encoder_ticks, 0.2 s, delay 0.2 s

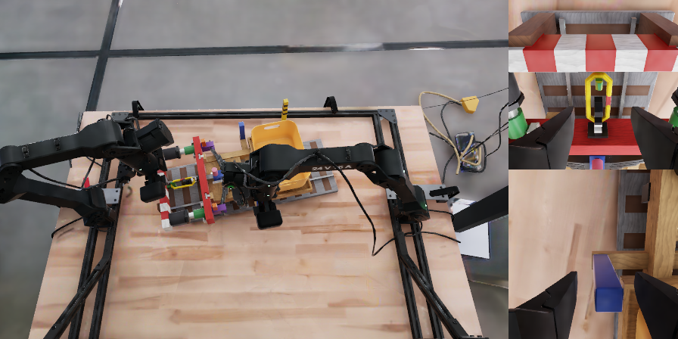R joints -1 124 116 -75 -2 -12, -1 -16 135, -3 13 -99, 98 20 0, 39. L joints 20 67 56 -65 2 -171, 74 245 157, 5 -26 -97, 98 20 0, 39. Camera -315 -10 1017, 43 1 -90, -1 -100 -1
2038,3458,3362,1190,2027,1916,39,2280,2813,2689,1303,2070,104,39

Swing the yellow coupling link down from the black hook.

2038,3463,3435,1119,2027,1915,40,2280,2813,2689,1303,2070,104,40
